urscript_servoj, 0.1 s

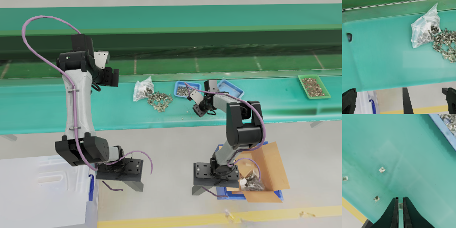R joints 9 93 47 -24 -15 -36, 317 -134 47, 29 31 -90, 74 -67 1, 4. L joints 13 75 91 -78 5 11, 279 275 307, 48 1 -88, 0 -100 -2, 90. Camera -188 -9 894, 48 1 -87, 5 -100 2
servoj([0.1619, 1.6151, 0.8223, -0.4213, -0.2658, -0.6351]) # right
rq_move(243) # right
servoj([0.2209, 1.3065, 1.5911, -1.3633, 0.0927, 0.1994]) # left
rq_move(0) # left

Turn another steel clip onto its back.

servoj([0.2361, 1.7423, 1.0233, -0.7374, -0.0814, -0.5690]) # right
rq_move(250) # right
